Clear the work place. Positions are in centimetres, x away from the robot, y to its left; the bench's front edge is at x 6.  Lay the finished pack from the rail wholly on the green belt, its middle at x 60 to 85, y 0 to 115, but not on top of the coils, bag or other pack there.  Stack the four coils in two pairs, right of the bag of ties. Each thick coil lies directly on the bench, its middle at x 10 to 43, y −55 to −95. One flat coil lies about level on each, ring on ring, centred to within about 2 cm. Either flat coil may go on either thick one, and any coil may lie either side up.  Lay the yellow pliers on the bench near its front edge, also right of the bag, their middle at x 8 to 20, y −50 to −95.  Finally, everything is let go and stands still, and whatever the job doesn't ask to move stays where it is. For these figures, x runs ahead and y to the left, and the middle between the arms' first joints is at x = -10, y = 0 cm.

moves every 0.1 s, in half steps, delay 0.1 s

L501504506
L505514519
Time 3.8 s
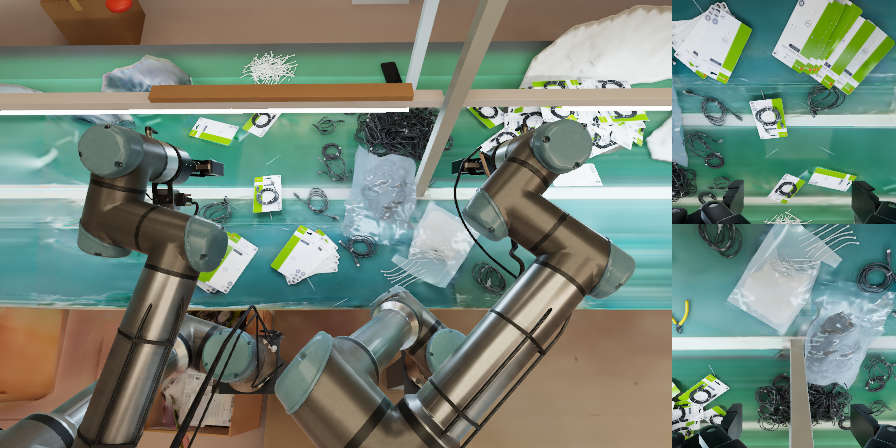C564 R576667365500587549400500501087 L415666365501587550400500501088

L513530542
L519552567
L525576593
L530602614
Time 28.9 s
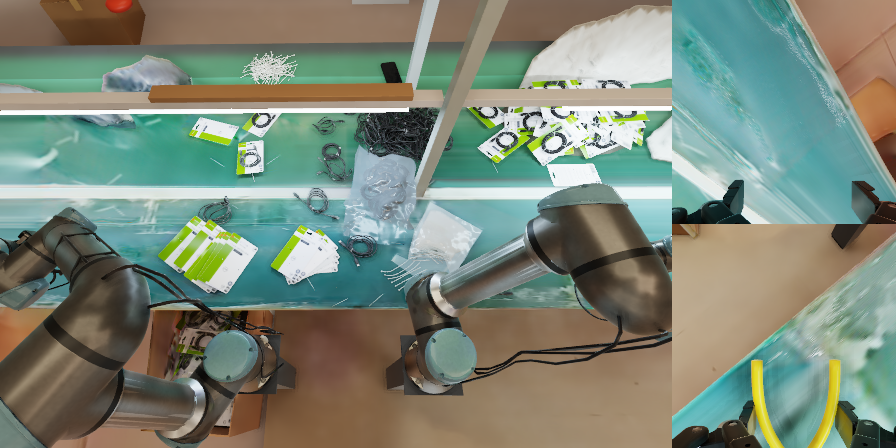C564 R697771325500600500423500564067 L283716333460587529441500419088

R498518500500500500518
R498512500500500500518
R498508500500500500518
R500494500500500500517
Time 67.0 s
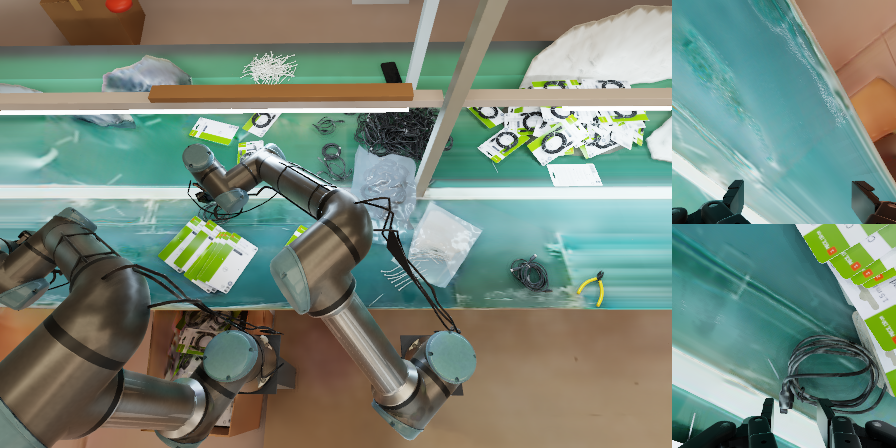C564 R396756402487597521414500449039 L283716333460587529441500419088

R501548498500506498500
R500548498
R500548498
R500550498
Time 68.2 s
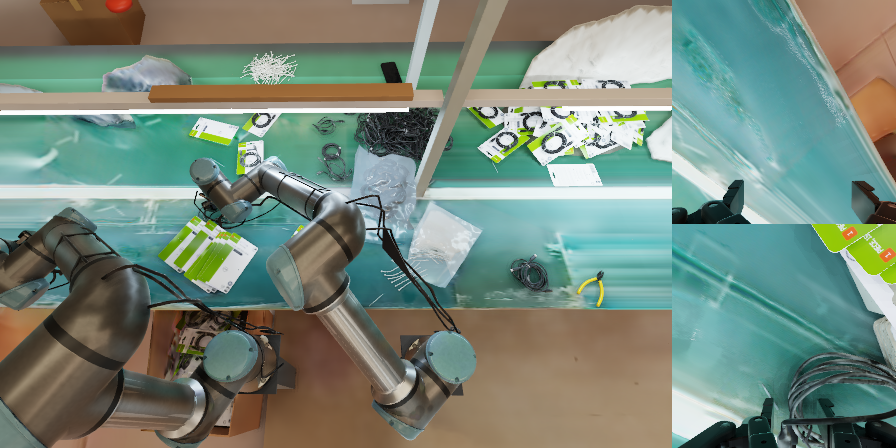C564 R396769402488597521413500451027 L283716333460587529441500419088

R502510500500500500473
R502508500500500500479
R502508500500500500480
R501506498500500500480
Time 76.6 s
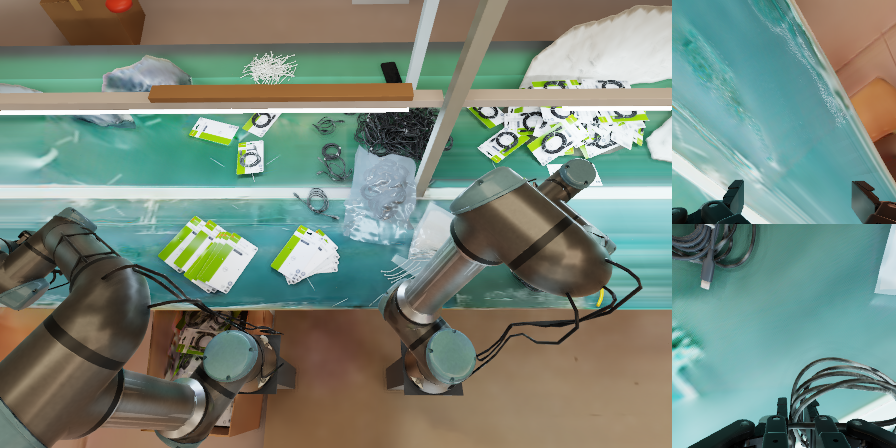C564 R660757382514597519419500559017 L283716333460587529441500419088

R640556441500522498490
R597540457500514500490
R561526472500510500490
R533514486
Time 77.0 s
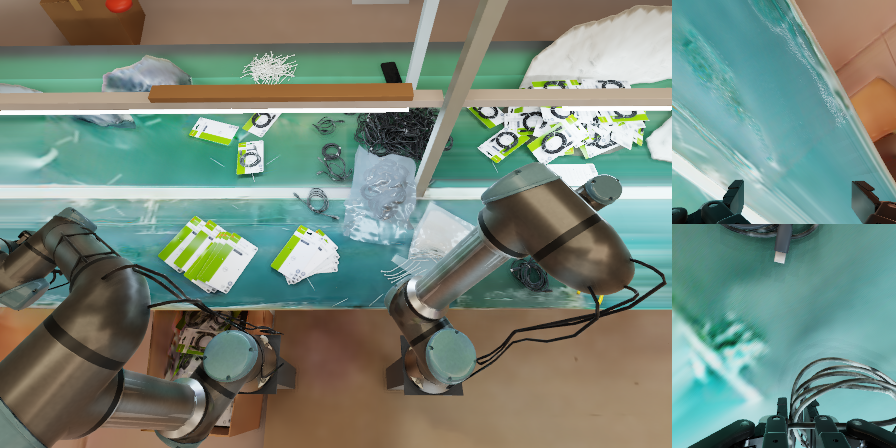C564 R675763376516597518424500565017 L283716333460587529441500419088

R517506494
R508502498
R504502501
hold
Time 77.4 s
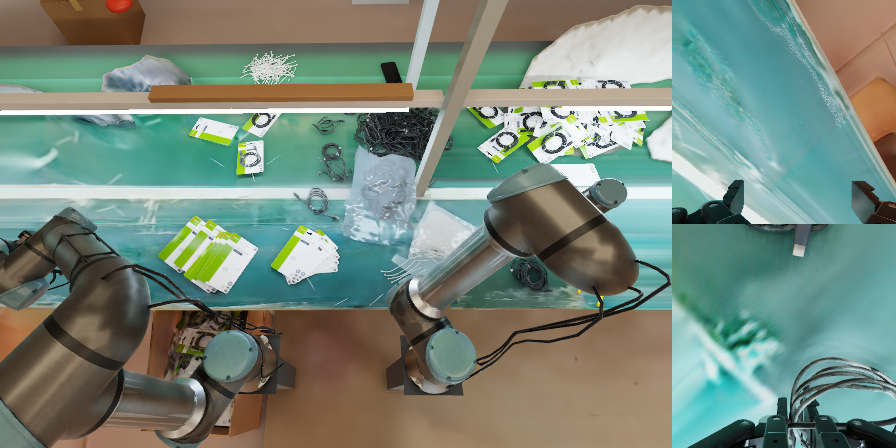C564 R677764375516597518425500566017 L283716333460587529441500419088

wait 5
R498508499
R496516499
R496524499
R493532498
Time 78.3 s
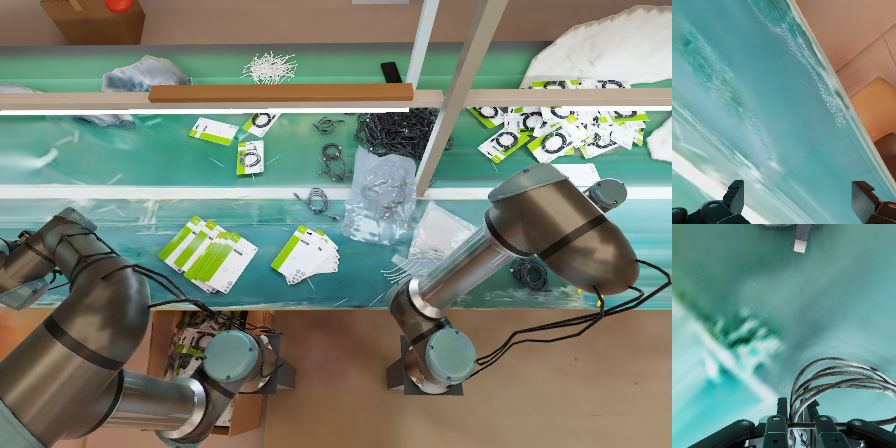C564 R677765375516597518425500566017 L283716333460587529441500419088

R495530497
R496528499
R498522499500500500522
R498516499500500500522
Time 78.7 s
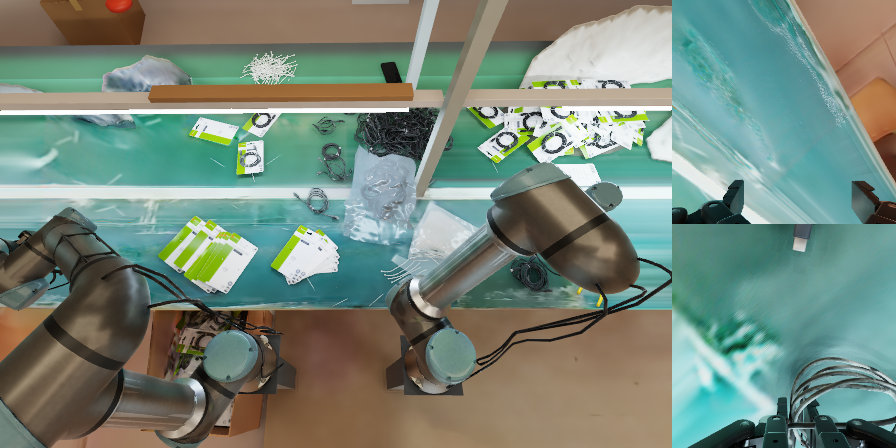C564 R677768375516597518425500566017 L283716333460587529441500419088

R498512499500500500522
R498510499500500500522
R498494499500500500517
R498480499
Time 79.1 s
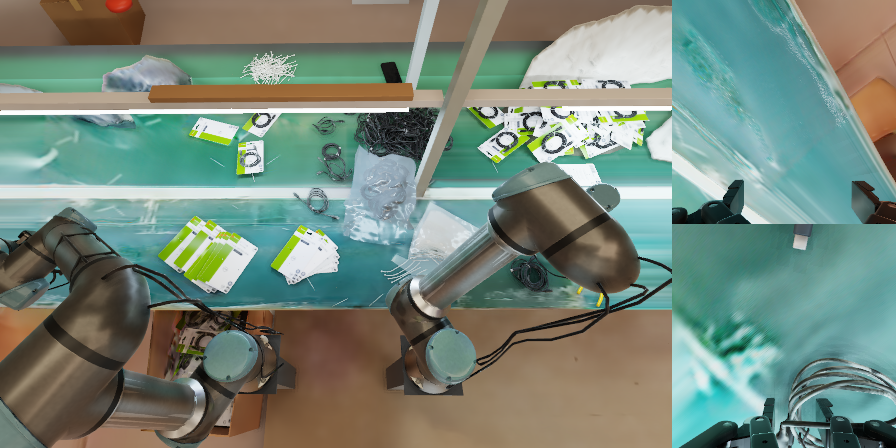C564 R677769375516597518425500566039 L283716333460587529441500419088

R498468499
R498458499
R500452498
R500450500
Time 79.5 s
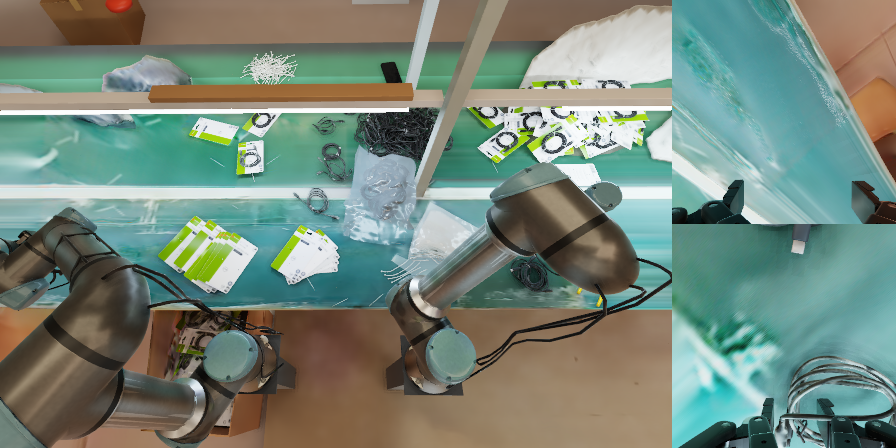C564 R676765375516597518425500566038 L283716333460587529441500419088

R500448500500500500515
R500448500500500500515
R500448500500500500515
R500448498500500500515
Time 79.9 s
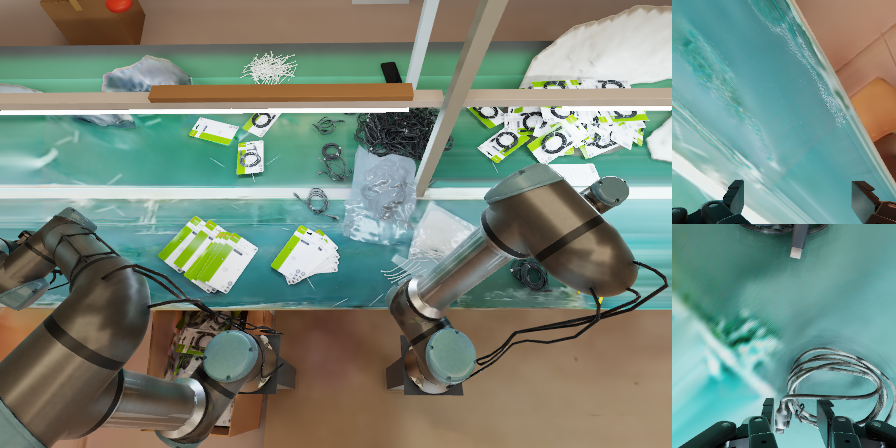C564 R676760375516597518425500566048 L283716333460587529441500419088

R500448498500500500505
R500448498
R500448500
R500448500
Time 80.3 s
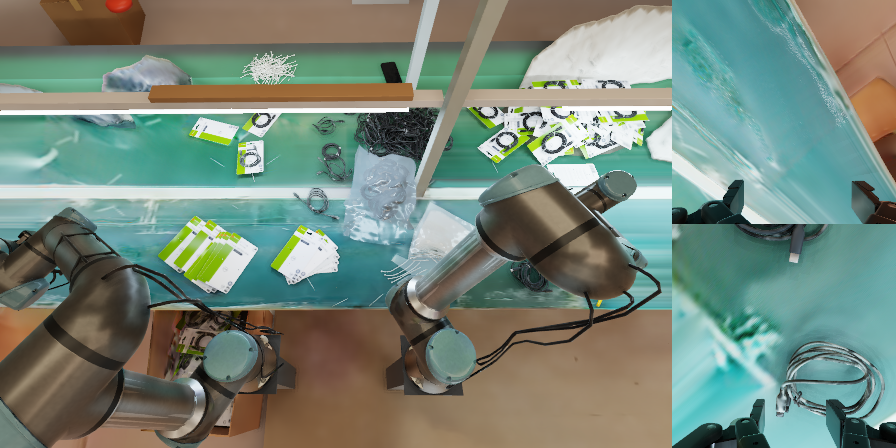C564 R676754375516597518425500566053 L283716333460587529441500419088

R500460500
R500472500
R500484498
R500490498
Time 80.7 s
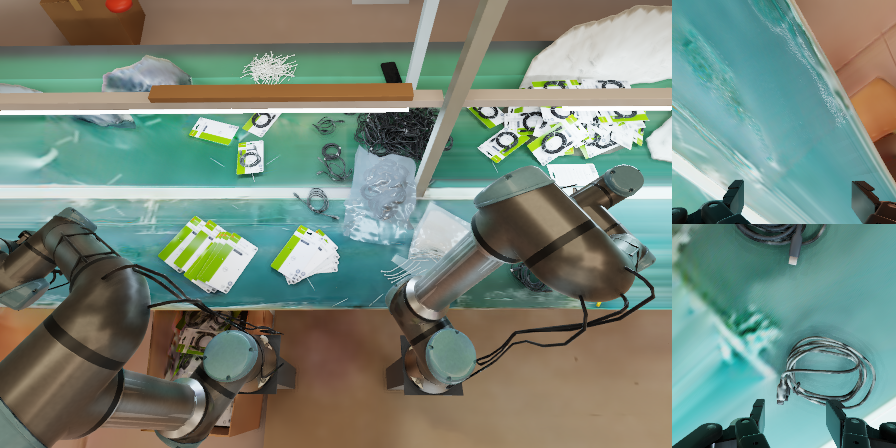C564 R676749375516597518425500566053 L283716333460587529441500419088

R500494498
hold
hold
hold
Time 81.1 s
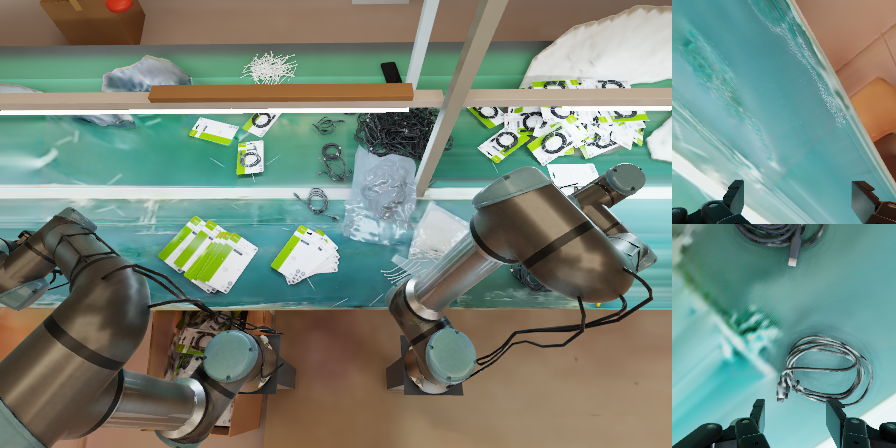C564 R676748375516597518425500566053 L283716333460587529441500419088

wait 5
R500504500
R480494511500496502500
R430470540499486502500
R350434576497470503500
R255392608495452503500
R282404591496458501500
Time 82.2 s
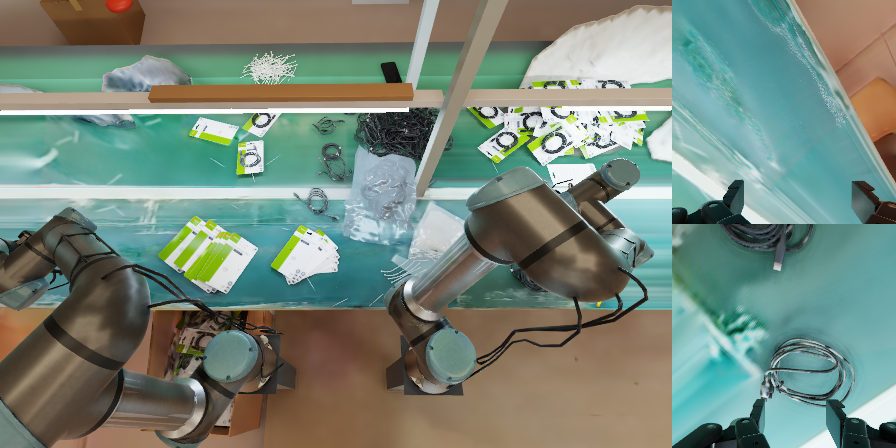C564 R666744381514597519420500560053 L283716333460587529441500419088

R211382590494446501500
R276410560496458501500
R205390548494446501500
R270416528496458501500
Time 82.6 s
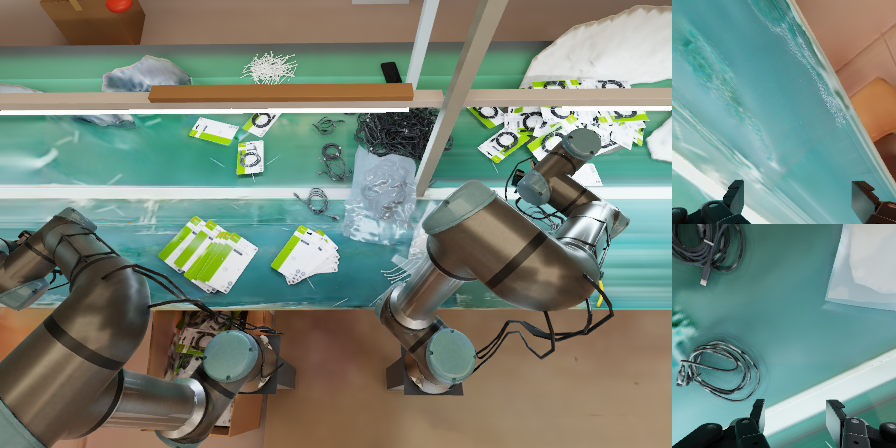C564 R635731391509598519410500543053 L283716333460587529441500419088

R201396508494444501500
R271420497494458501500
R214406468494446500500
R284430467494458500500
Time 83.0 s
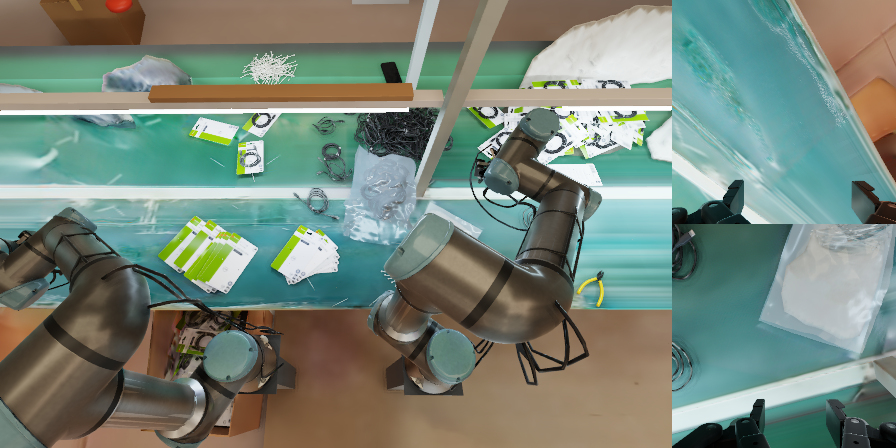C564 R603720393505598518403500524053 L283716333460587529441500419088

R245420437494450500500
R309442446496462499500
R289438422496456499500
R301442411496458499500
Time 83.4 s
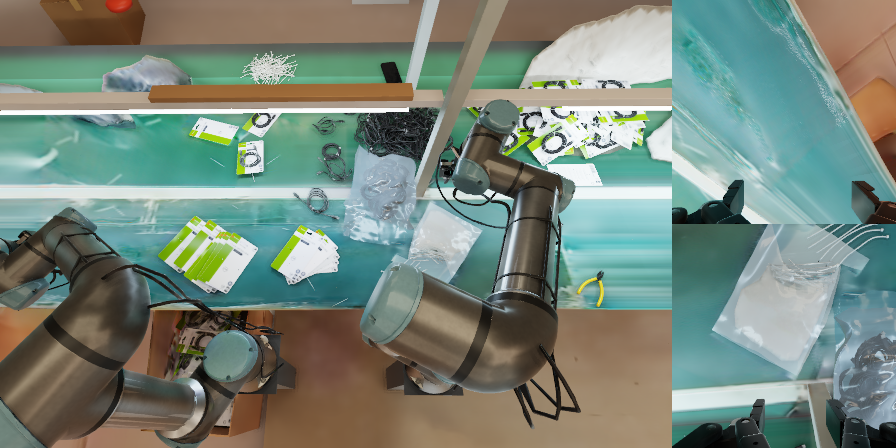C564 R576712387501599517400501505053 L283716333460587529441500419088

R331450416496462499500
R379464435496472501500
R427478456498482500500
R461488475498490500500
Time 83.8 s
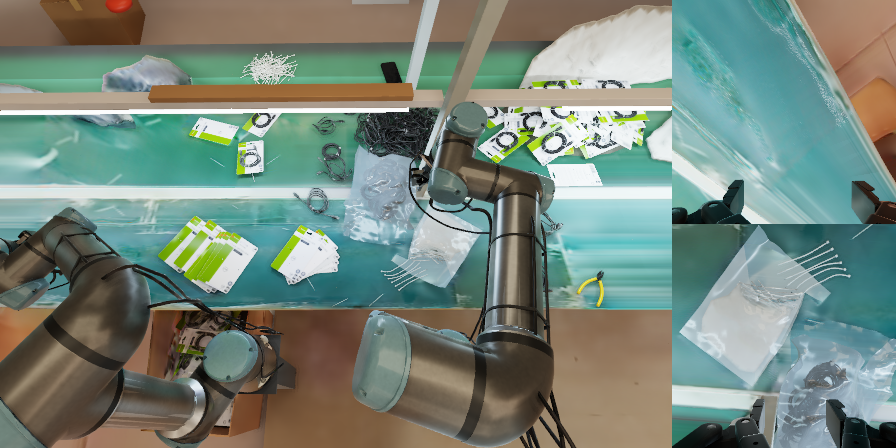C564 R557707378499599515400501491053 L283716333460587529441500419088

R480494486
R490496492
R495496495
R497498497
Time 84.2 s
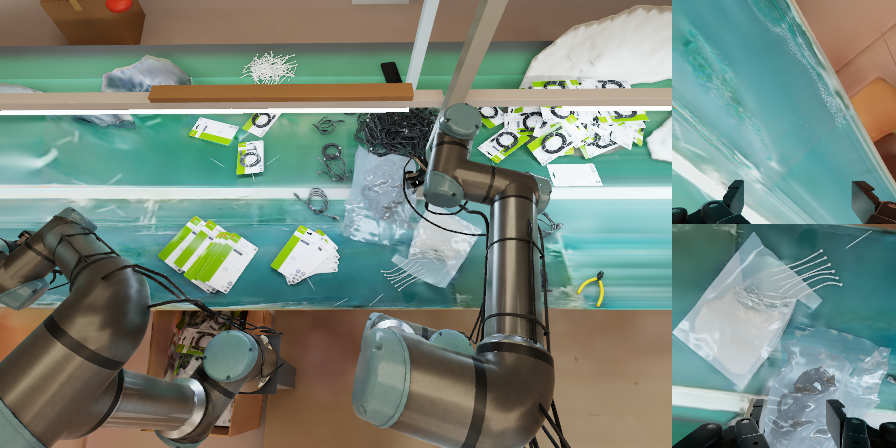C564 R554706377499599514401500489053 L283716333460587529441500419088

hold
hold
R493504512502498500500
R470518536500490500500
R430540573500478500500
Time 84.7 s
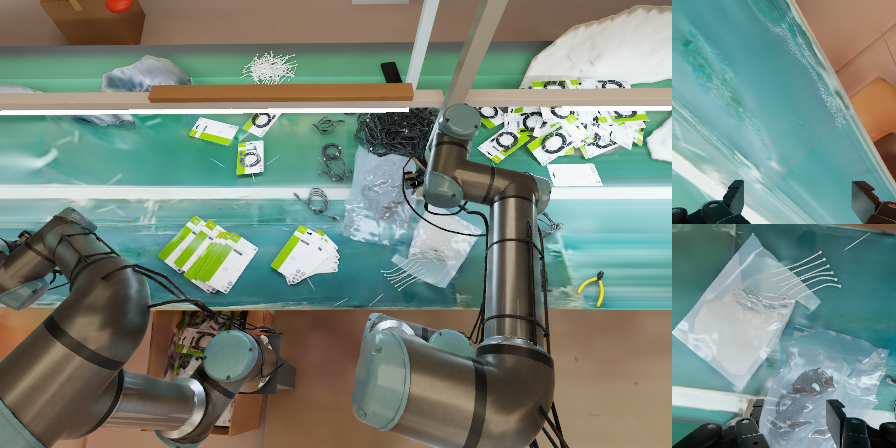C564 R553706377499599515401500488053 L283716333460587529441500419088

R377570611500464500500
R316606638498450500500
R341592616498458499500
R294622617498450499500
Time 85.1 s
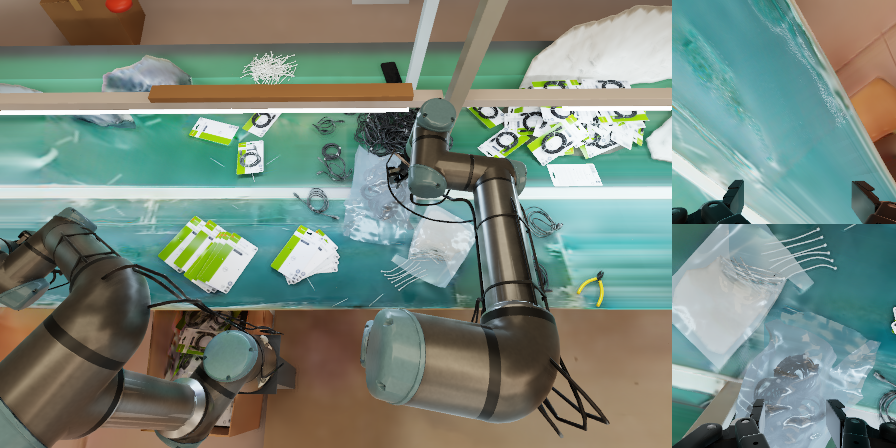C564 R538715390496599514404500472053 L283716333460587529441500419088

R341596581500464498500
R291628579500456498500
R246660565498448499500
R287636549498458500500
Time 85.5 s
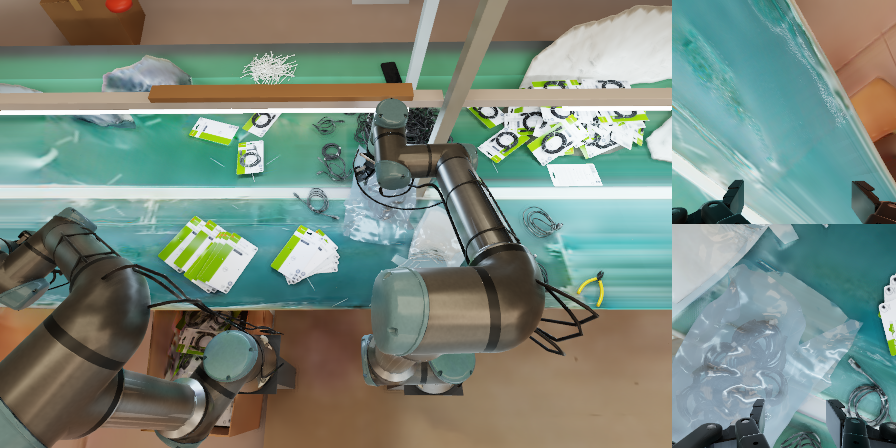C564 R515728401494599512411500455053 L283716333460587529441500419088

R258660529498454500500
R322620515500466500500
R308632498500464500500
R315630486500466500500
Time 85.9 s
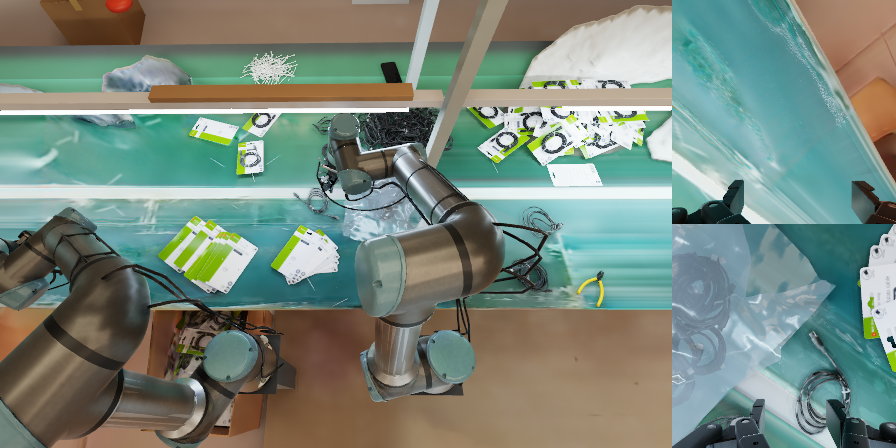C564 R489745404492599510420500440053 L283716333460587529441500419088

R341616482500470498500
R385586483500478498500
R429554489500488500500
R464530495500494500500
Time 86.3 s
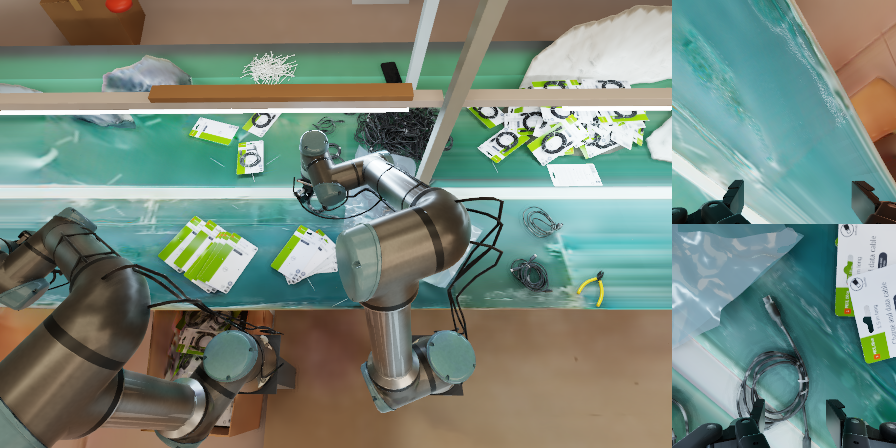C564 R471758402492599509427500431053 L283716333460587529441500419088

R484516500
R492508502
R497504503
hold
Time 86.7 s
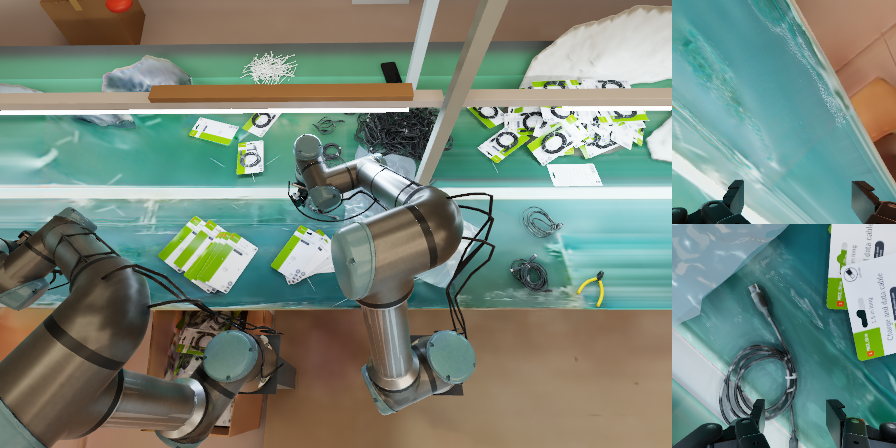C564 R469760402492599509428500430053 L283716333460587529441500419088

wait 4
R501510498
R501520498
R501530496
R502540493
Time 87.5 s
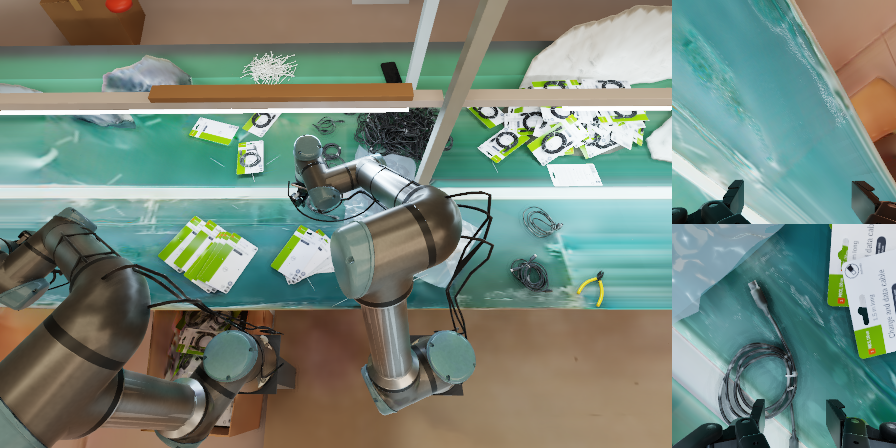C564 R469761402491599509428500430053 L283716333460587529441500419088

R502544493
R503546495500498500500
R503546495
R501546496
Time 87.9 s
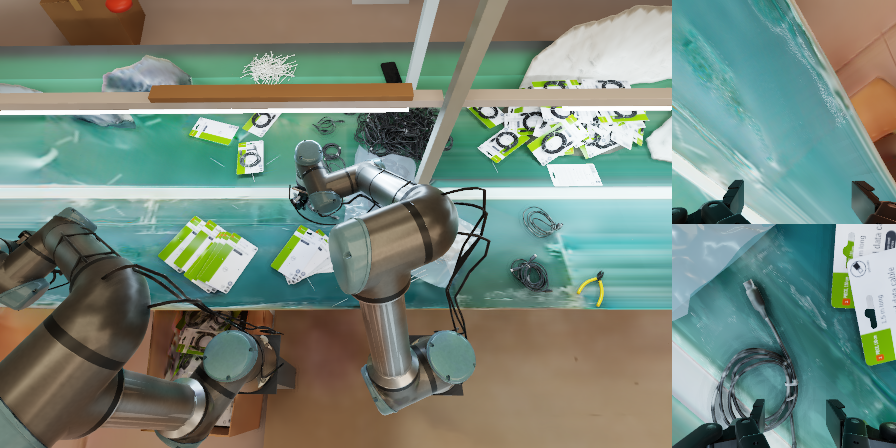C564 R469766402491599509428500430053 L283716333460587529441500419088

R501542498
R501536498
R501528498498500499460
R501520498498500499460
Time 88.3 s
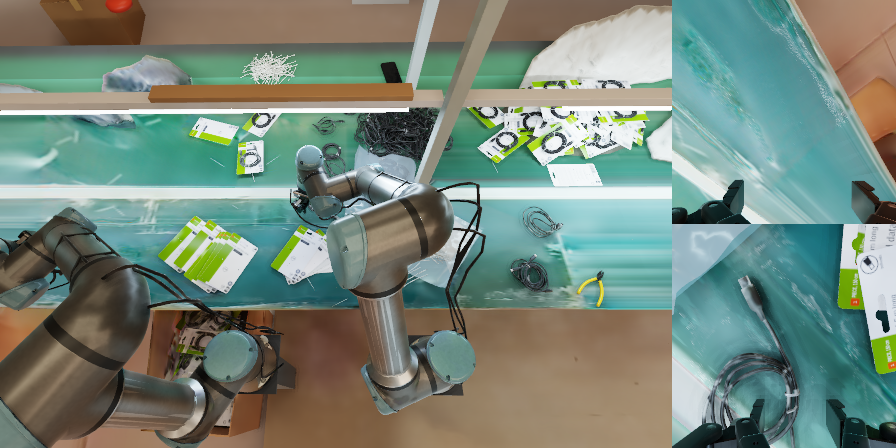C564 R469770402491599509429500430053 L283716333460587529441500419088

R501514498500500498460
R501508498
R502504500500500500460
R500502498500500500473
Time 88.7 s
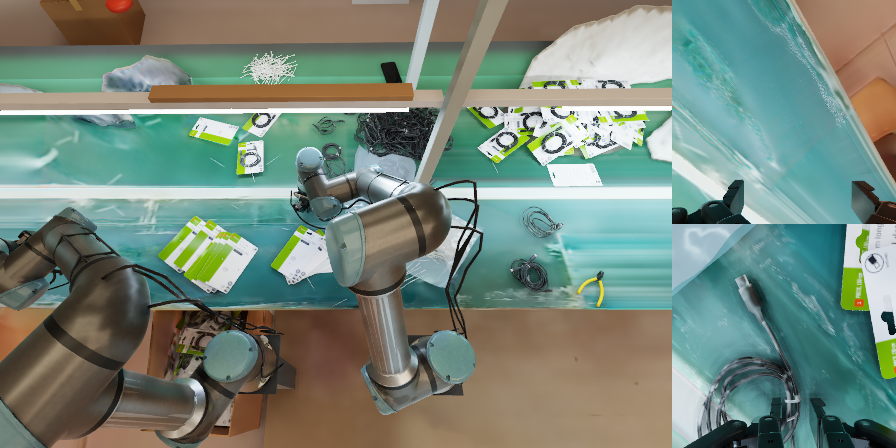C564 R469772402492599509428500430014 L283716333460587529441500419088

R501502498500500500486
R501502498500500500486
R501502498500500500487
R501502498500500500487
